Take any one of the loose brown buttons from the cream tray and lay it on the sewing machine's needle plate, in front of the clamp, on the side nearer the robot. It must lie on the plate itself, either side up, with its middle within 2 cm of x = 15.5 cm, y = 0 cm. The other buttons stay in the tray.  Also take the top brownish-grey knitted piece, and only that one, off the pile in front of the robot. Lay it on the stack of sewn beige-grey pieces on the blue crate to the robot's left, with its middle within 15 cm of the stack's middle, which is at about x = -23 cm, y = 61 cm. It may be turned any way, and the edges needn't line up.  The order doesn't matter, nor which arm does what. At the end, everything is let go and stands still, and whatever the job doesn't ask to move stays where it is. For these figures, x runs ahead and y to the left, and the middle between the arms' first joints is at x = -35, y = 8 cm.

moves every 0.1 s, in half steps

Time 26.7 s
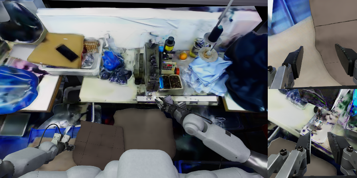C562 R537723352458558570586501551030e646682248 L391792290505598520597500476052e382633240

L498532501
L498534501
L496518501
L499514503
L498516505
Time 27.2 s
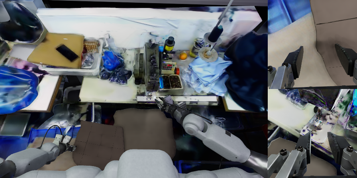C562 R537723352458558570586501551030e646682248 L391798290505598520597500476052e378639241

L501516502
L499514503
L499514503
L499510503
L498510501
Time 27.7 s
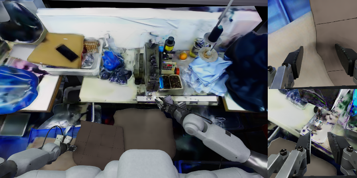C562 R537723352458558570586501551030e646682248 L391802290505598520597500476052e376643241

L498512501
L498508501500500500460
L500504500500500500460
L496502499499500503460
L497502497499500503475
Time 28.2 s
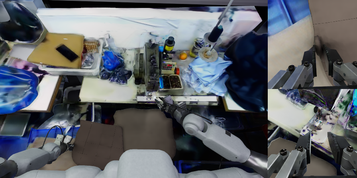C562 R537723352458558570586501551030e646682248 L390803291504598521597501476012e376644241

L504502494497500499488
L505502496499500498489
L503502497500500500489
L501502497500500500489
hold
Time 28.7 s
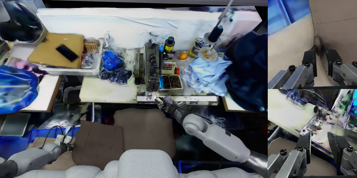C562 R537723352458558570586501551030e646682248 L390803291504598521597501476012e376645241

hold
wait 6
L492488494
L484476491
L465460485498496501490
L454448484
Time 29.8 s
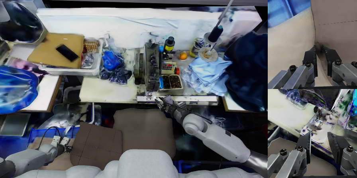C562 R537723352458558570586501551030e646682248 L388798287506598519597498477010e379638241

L441452482501494504491
L434460481501492504491
L452474489501494504491
L445482489501494504491
L439486483503492501491
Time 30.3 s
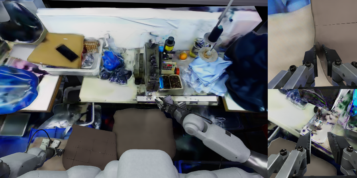C562 R537723352458558570586501551030e646682248 L376792281505598518598498482010e383631241

L442490486501492504491
L442492486501492504491
L438494481503492501491
L442494486501494504491
L442496486501492504491
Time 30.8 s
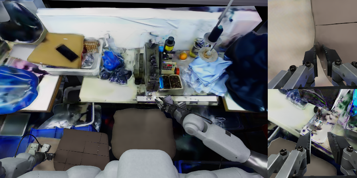C562 R537723352458558570586501551030e646682248 L364791275503598518599499488010e384630240

L438496481501490502491
L444496485501494504491
L443496488501494504491
L437498482501492502491
L444496485501492504491
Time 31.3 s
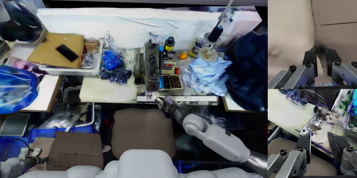C562 R537723352458558570586501551030e646682248 L353791269502599517600499494010e382633240

L442502486501492504491
L439510483503492501491
L445506487501494504491
L452510491501496504491
L458516494503496501491
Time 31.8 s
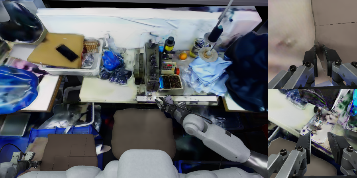C562 R537723352458558570586501551030e646682248 L341795263501599517600499500010e379638240

L456516490501494502491
L463508496
L470506500
L475508500503498501491
L477506502
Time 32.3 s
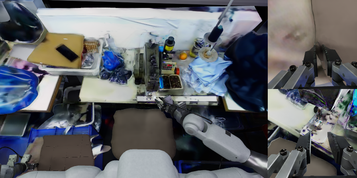C562 R537723352458558570586501551030e646682248 L335798260501599516600499502010e376643240

L478504503501498504491
L480504505
L480504505
L480504503503496501491
L482502504
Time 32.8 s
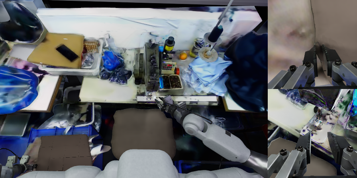C562 R537723352458558570586501551030e646682248 L332801259500599516600499504010e375646240

L487498506
L491496511
L493494511
L493494511
L494496508
L496498506
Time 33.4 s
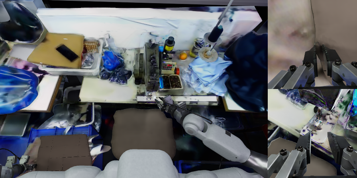C562 R537723352458558570586501551030e646682248 L331801259500599517600499504010e375646240

L498498505
L499498503
hold
hold
hold
L500500500500500500531
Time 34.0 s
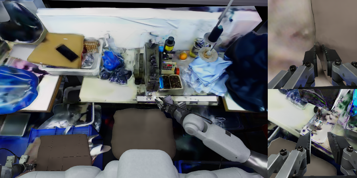C562 R537723352458558570586501551030e646682248 L331800259499599517600500504012e375646240

L500500500500500500531
L500500500500500500525
L500500500500500500509
hold
hold
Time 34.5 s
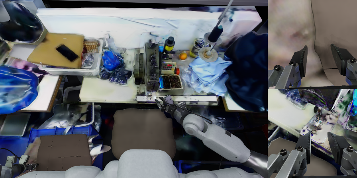C562 R537723352458558570586501551030e646682248 L331800259499599517600500504038e375646240

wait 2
L503478501
L506454504
L506432506
L511422507
L513426506
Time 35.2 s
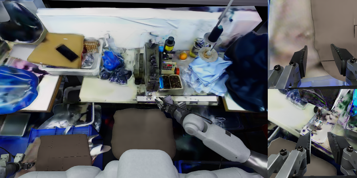C562 R537723352458558570586501551030e646682248 L331785261499598517600501504038e380635240

L513434506
L511466502
L506490500
L508502497
L506502498
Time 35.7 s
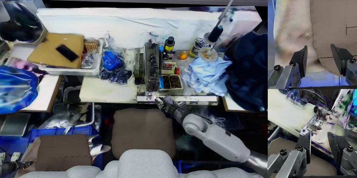C562 R537723352458558570586501551030e646682248 L332779262499598518600501504038e384629239

L504502499
L504502499
hold
hold
hold
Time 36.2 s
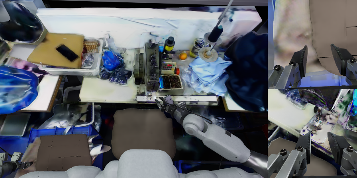C562 R537723352458558570586501551030e646682248 L332779261499598517600500504038e384629239

hold
hold
hold
hold
hold
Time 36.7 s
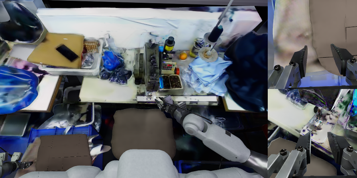C562 R537723352458558570586501551030e646682248 L333779261499598517600500504038e384629239

done
